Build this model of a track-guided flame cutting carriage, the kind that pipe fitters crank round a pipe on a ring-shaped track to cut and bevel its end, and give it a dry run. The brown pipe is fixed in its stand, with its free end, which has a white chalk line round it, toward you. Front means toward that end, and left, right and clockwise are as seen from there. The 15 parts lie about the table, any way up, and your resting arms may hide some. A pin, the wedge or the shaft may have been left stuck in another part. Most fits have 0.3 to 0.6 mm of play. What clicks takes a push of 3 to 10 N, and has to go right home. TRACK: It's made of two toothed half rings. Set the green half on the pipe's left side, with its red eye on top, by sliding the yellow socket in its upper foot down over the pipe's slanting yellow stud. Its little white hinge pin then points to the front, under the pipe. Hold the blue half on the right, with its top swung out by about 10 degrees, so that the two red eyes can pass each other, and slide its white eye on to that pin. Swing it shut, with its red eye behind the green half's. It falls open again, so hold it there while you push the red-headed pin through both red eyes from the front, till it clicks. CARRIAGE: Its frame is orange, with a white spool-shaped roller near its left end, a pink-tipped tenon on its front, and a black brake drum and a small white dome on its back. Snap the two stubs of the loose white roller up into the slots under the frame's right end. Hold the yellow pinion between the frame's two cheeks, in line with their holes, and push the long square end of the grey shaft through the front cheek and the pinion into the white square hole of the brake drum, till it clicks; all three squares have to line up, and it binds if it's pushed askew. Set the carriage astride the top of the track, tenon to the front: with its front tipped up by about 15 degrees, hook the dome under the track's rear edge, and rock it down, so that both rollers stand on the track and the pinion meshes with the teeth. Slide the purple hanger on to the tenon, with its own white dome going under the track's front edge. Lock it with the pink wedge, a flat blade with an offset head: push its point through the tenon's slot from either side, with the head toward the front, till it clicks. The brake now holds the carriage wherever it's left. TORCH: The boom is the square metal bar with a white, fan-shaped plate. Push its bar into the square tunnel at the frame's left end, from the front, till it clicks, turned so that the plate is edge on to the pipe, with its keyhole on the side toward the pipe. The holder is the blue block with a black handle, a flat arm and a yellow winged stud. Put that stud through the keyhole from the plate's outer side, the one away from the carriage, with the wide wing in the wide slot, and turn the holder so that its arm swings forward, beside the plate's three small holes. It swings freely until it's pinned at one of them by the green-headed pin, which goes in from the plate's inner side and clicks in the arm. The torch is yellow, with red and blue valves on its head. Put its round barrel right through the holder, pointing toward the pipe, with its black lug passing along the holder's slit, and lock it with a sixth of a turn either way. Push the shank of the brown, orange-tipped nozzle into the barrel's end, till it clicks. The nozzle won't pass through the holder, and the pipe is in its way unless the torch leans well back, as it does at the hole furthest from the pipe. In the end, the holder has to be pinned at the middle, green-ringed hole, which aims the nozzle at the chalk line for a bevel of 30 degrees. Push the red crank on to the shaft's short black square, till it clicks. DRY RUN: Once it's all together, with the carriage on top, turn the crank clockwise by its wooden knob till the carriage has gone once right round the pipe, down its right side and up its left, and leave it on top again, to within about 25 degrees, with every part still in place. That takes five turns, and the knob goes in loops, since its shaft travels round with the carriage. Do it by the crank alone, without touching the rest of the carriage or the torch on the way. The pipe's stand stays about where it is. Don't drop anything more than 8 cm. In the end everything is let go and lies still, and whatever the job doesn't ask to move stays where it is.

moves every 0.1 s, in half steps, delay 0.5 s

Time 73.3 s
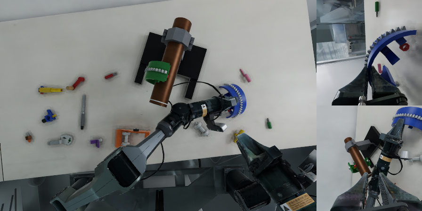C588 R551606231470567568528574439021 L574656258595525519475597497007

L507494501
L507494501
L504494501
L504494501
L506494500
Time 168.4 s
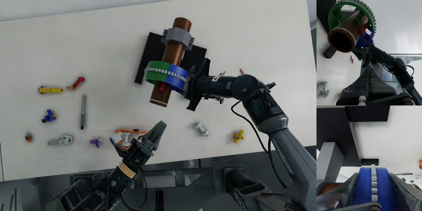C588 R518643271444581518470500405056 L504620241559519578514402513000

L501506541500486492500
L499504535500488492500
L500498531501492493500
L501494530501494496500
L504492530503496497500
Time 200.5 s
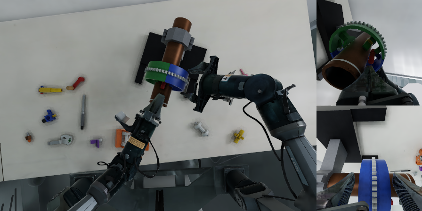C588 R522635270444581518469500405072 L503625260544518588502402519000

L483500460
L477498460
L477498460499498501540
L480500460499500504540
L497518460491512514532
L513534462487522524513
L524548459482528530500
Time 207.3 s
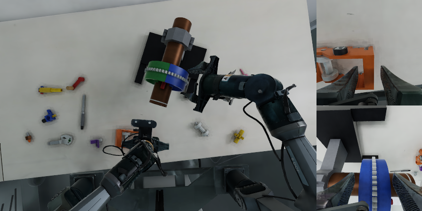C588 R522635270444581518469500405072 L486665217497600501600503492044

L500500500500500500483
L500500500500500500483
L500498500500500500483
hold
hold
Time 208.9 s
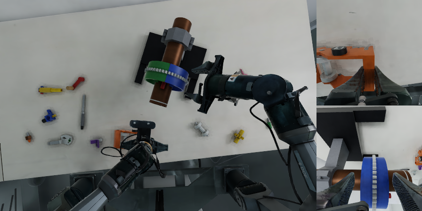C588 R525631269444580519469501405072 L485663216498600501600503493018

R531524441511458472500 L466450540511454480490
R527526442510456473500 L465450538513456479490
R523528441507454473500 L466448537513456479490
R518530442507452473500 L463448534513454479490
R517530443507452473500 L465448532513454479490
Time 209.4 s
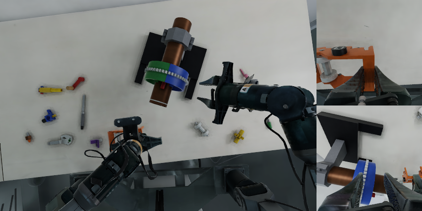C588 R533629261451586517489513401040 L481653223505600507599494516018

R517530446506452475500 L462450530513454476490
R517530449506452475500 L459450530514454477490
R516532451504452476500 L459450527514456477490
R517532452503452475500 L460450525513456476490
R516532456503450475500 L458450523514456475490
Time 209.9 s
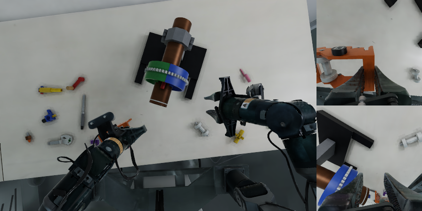C588 R539632251464592512521520404040 L473644230513597519587480544018

R516530459503450475500 L456450521516456476490
R514530460504450476500 L456450518517456475490
R516530462503450477500 L456448518516456473490
R514530466503450477500 L472462514513470482490
R514530469503450477500 L490474510508484489490
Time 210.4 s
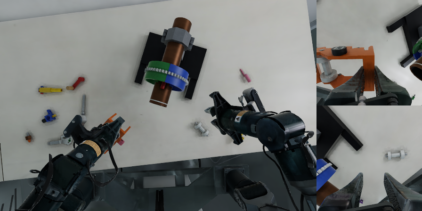C588 R543637242476597507553519417040 L464635235518593532566465566018

R513530473503450477500 L501484507504494493490
R511530475503450477500 L503488506504498496490
R510530479504450479500 L504488504504500496490
R507530482504450482500 L506488506504500496490
R506530486504448482500 L504488504
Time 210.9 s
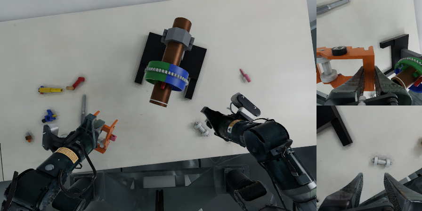C588 R546641236490599504579510440040 L456628238519588544540452578018

R504528487504448482500 L504492504
R503530489504448482500 L501492504
R501532490501448482500 L501494504
R500534492500448483500 L500496503
R497536492500448483500 L501496501
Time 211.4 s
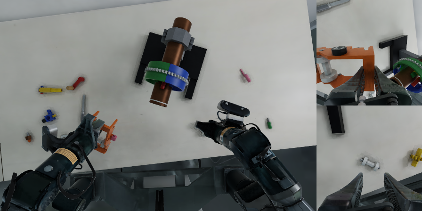C588 R548646232503600504595498469040 L456627238520587545538451578018

R496538490500446483500 L501496501
R496540490500446483500 L501496501
R494542492499446484500
R493542490497446483500
R490542490497450486500
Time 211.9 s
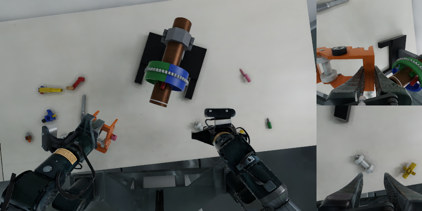C588 R549650230512599510599488502040 L456627238520587545538450578018

R490540490496454487500
R492534492496462490500
R494530492497468492500
R494528492496472493500
R496528490496474493500
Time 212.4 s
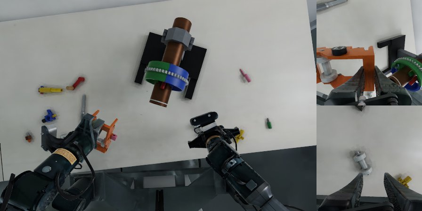C588 R548655230517597515592479533040 L456626239520586546538450578018

R494528489496474493500
R494528489496476493500
R497522492497482494500
R499516493497488497500
R501514493497492497500
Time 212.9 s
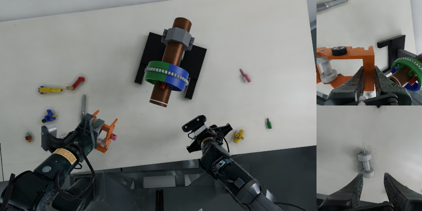C588 R546660229519597518580474555040 L456626239520586546538450578018

R501512493497494497500
R503512492497494497500
R503512492497494497500
R503510494
R500506497
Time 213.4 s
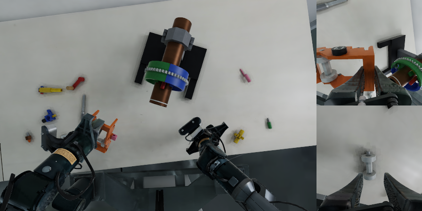C588 R545663229519596519573473562040 L456626239520586546538450578018

hold
hold
hold
hold
R494514503501498501500
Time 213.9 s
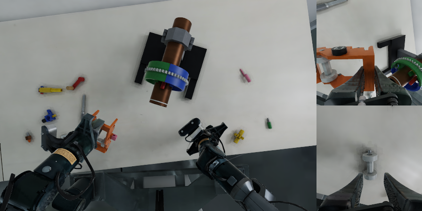C588 R545664228520596518572473564040 L456626239520586546538450578018

R489524506503496500500
R489522506
R494520506
R500518506
R504514504
R504514504
R504514504
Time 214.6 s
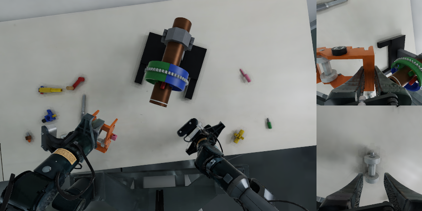C588 R544666228520596519569473567040 L456626239520586546538450578018

R506516506
R506510506
R504508504
R504506504
R504506504
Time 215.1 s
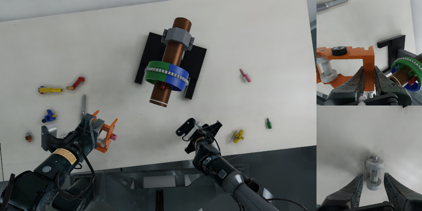C588 R543670229519596520568472568040 L456626239520586546538450578018

R507506504
R506504503
R506502503
R503502503
R503500503
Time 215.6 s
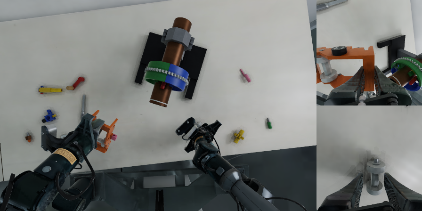C588 R543672229519596520568472568040 L456626239520586546538450578018

R503500503501504501461
R503500503501504501461
R503500503501504501476
R503498503500504500487
R503500500500502500487
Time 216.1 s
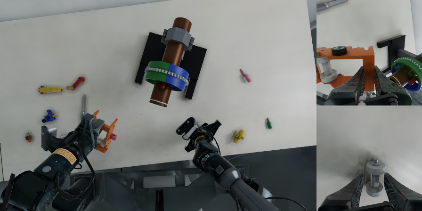C588 R544673229519596520568472568040 L456626239520586546538450578018

R501500501500500500487
hold
hold
hold
hold
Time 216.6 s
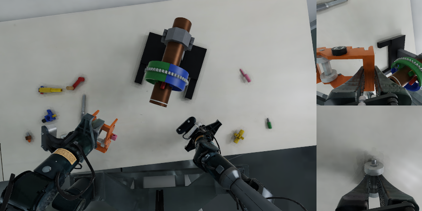C588 R544673229519596520569472567014 L456626239520586546538450578018

L486504525514502509490
L472506551527504518490
L466506568537508523490
L463512571538510527490
L470514564538516527490
L477512559535520527490
L489508551535524527490
L497506545534528525490
L508508537532532524490
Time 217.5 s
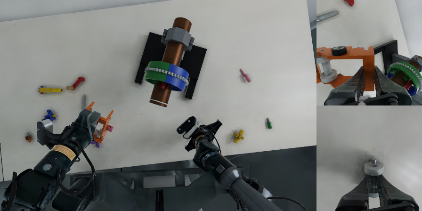C588 R544673230519596520569472566014 L453626245517581556542443571018

L516508533531534523490
L525512523528538523490
L531514514527542521490
L540516503524544518490
L545518494521546516490
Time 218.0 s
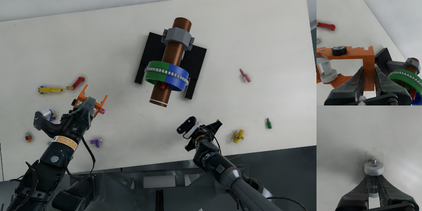C588 R544673230519596520569472566014 L449627257513566574560435547018

L551522483518548513490
L557526475516548510490
L559530463513550507490
L559532455510550507490
L558532445507552504490
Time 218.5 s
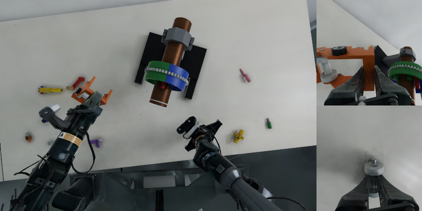C588 R544673230519596520569472566014 L453628262525553581576438517018

L559534438506552503490
R501484499 L558534428503552500490
R501468499 L557532421500552497490
R497456500 L550530414499550496490
R497452500501504501490 L547528408496550493490
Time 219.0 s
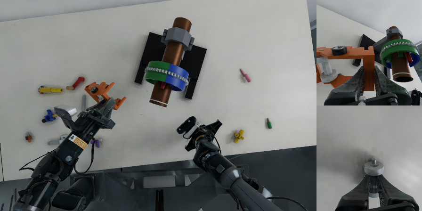C588 R544673230519596520569472566014 L463631257548546575580441486018

R496464501 L533522431497536494490
R476478513508504511490 L528520429496534493490
R456490524517506523490 L527518422494536492490
R456492524517506523490 L523516432493532493490
R450492532521506530490 L516512453494520494490
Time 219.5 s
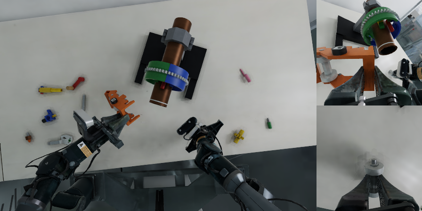C588 R544669230518596521569472567014 L474636243571544555569440459018

R450492538523506534490 L509508475497510497490
R448490541523506542490 L503508486
R446488542521506547490 L501508487
R448482538517506548490 L503508486
R448480535514506551490 L503508486
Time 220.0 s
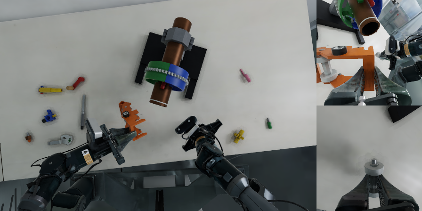C588 R539667233511596527573474563014 L479638231583542537556437447018

R446474528511506551490 L503506489
R446472523510504552490 L501502496
R448468515507502552490
R448464510504500552490
R448462504500498554490
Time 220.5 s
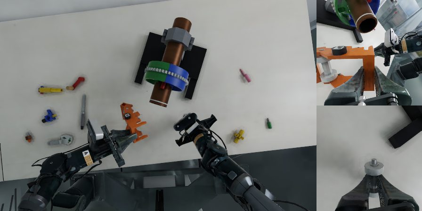C588 R530666239488592538580486559014 L480639229584542535555436446018

R448460499497498554490
R448458493496496552490
R449458489491496551490
R451458487490496549490
R451458484489494551490
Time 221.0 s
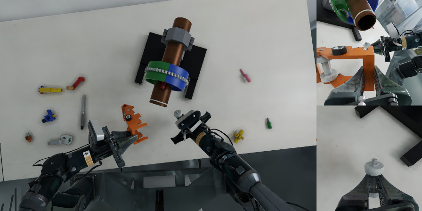C588 R519662243455578544581514557014 L480639228584542534554435446018

R448458484487494549490
R448460484489494548490
R463470491491496534490
R466476494494498525490
R469482497493500521490
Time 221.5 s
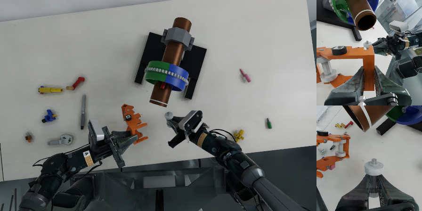C588 R508655241429559539569544558014 L480639228584542534554435446018

R467484499493502518490
R469484500496500516490
R472480503500502511490
R476480504500502508490
R476478504501502507490
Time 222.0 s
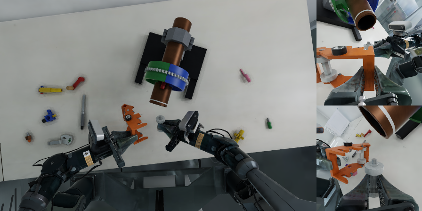C588 R500650238415543532553563557014 L480639228584542534554435446018

R479478504503502506490
R479480504
R483482506
R489482508
R493484510
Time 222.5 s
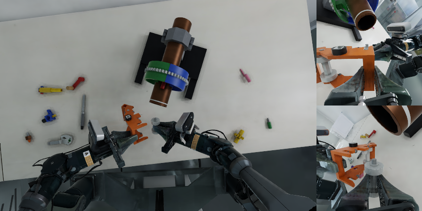C588 R495649236413539530549568555014 L480639228584542534554435446018

R494484511
R494484511
R493484510
R494488508
R497492506
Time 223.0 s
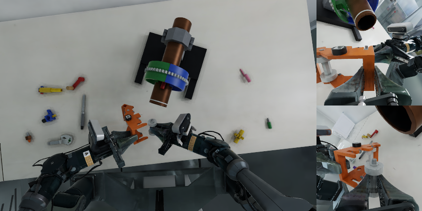C588 R493648235412538530548568555014 L480639228584542534554435446018

R499496501
hold
hold
hold
R496498499
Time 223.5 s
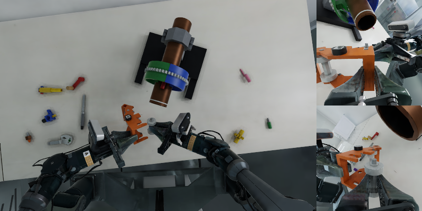C588 R492647236412537531548568555014 L480639228584542534554435446018

R493496496
R490496496
R489494497
R489494497
R489494497
R490496496
R490496496
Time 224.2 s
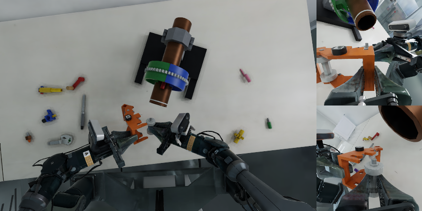C588 R491646236412536531548568555014 L480639228584542534554435446018

R489494494
R487494496503500500490
R492496497
R497498500
hold
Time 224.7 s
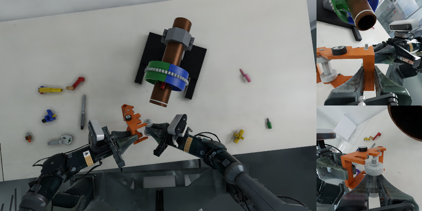C588 R489645235412537531548568555014 L480639228584542534554435446018

hold
hold
R500498500
R497498500
R496496499
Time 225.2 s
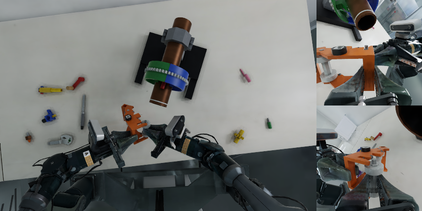C588 R487644234412536532548568555014 L480639228584542534554435446018

R493496499
R493496499
R493496499
R494496497
R494496497
R494496497
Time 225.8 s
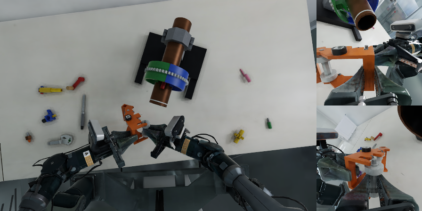C588 R487644234412536532548568556014 L480639228584542534554435446018

R496498499
hold
hold
hold
R493498499
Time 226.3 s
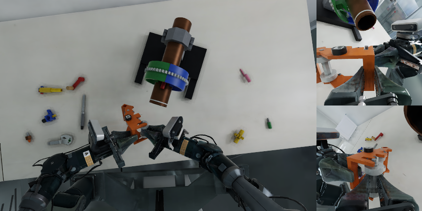C588 R486643234412536532548567556014 L480639228584542534554435446018

R489494497
R486494494
R486494494
R486492494
R484492496
R486492494
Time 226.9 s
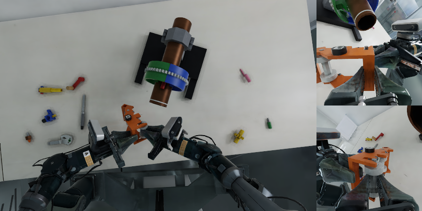C588 R485643234412536532548567556014 L480639228584542534554435446018

R483488491
R482486490
R479484490 L501496499
R476482487503496506490 L503496497
R475480486503494506490 L503496497
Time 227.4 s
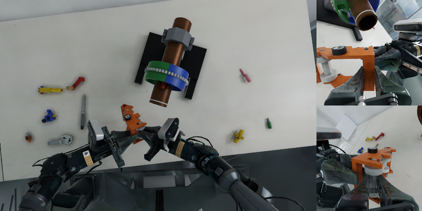C588 R483642233413537532549567556014 L480640228584542534554435446018

R476482484503494506490 L503496497
R476482487503496506490 L504496499
R477480489501496510490 L504496499
R479480490500494511490 L504496499
R479478490496494510490 L504494499
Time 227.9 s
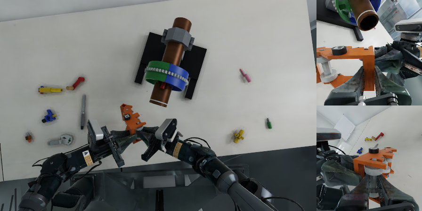C588 R481642233414539534551567554014 L479640228584542535555436447018

R479480487493496507490 L504496499
R479480487496496504490 L504496499
R480480486499494504490 L504494499
R480480486503494506490 L504496499
R480478486508494508490 L504496499
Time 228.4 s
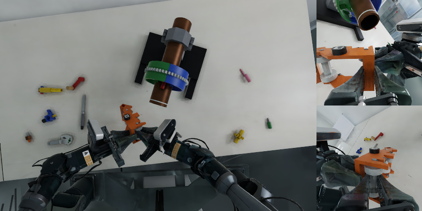C588 R480642233415540534552566554014 L479640229583543535555436447018

R480478486511492511490 L503496497
R482478484514492514490 L503496497
R482476487510490516490 L503496497
R480478489508490517490
R479480487501492513490
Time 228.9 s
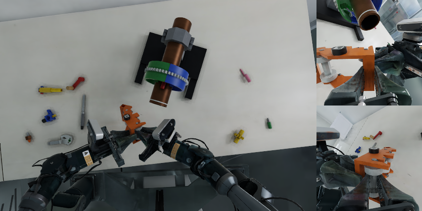C588 R480642233416542534554565553014 L479640229583543535555435448018

R479480487497492508490
R484484490499492507490
R490486493500492508490
R493486493500494508490
R497490494500494508490
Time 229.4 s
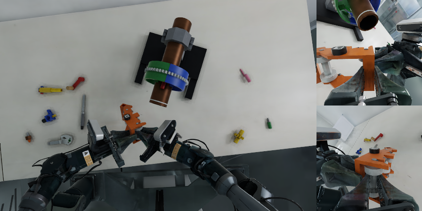C588 R481642233415539536553565554014 L479640229584542535555437446018

R503492497501496507490
R504494499501496507490
R501496499501496507490
R500496497501496504490
hold
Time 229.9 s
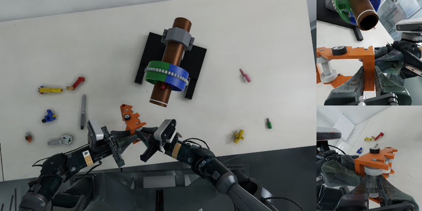C588 R481642233415539534552566554014 L479640228584542535555436446018

L499504501
L499504501
hold
L499502501
L499504501
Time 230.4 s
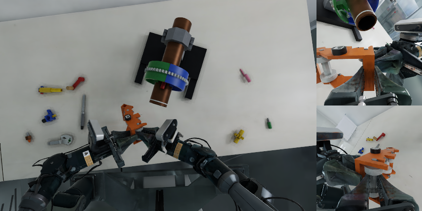C588 R481641232413537533550567555014 L480639228584542534554435446018

L497504503
L497504503
L499504501
L499502501
L499502501
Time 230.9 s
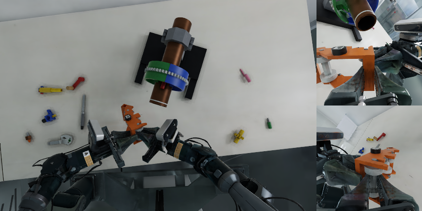C588 R481641232413537533549567556014 L480639228584541534554435446018

R499500501500500500514
R499500501500500500505
R500498500
R501504501 L494502506
R503504503 L494504506
R501504501 L494502506
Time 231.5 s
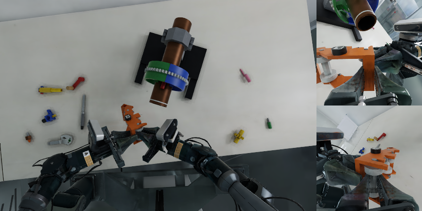C588 R481641232413536532549567556015 L480639228584541534554435446018

R501504501 L496502504
R513500499 L497502503
R523496494 L497502503
R530492490 L497502503
R533492490 L497502503
R528494492 L497502503
R521498493 L497502503
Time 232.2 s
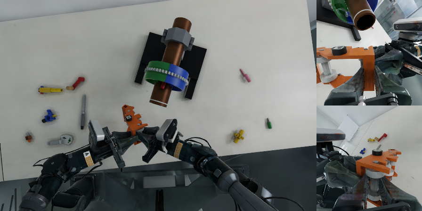C588 R481641232412535532548567556019 L480639228585541533553435446018

R520502494 L499502501
R523502494
R525502494
R527502496
R523506497
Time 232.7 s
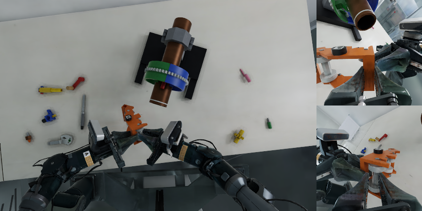C588 R484638231412535531547567558019 L480639228584542534553435446018

R517508497
R513508499
R513508499
R513508499
R513510499
